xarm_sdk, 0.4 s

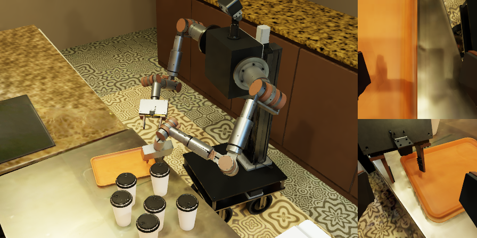R 575 113 143, 40 77 -49, 89 -46 0, 72. L 605 230 34, -3 -50 -87, -100 4 1, 72. Base. Camera 1089 1718 1338, -31 -76 -56, -92 38 0
right.set_servo_cartesian([575.1, 113.4, 142.9, -179.5, -60.8, 62.0])
right.set_gripper_position(850)
left.set_servo_cartesian([605.4, 229.9, 33.9, 179.3, -30.1, -92.1])
left.set_gripper_position(850)
base.move(0.0, 0.0, 0.0)

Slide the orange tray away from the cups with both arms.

right.set_servo_cartesian([583.2, 118.5, 118.8, -182.7, -57.0, 68.1])
left.set_servo_cartesian([605.4, 230.1, 33.6, 179.2, -30.0, -92.1])
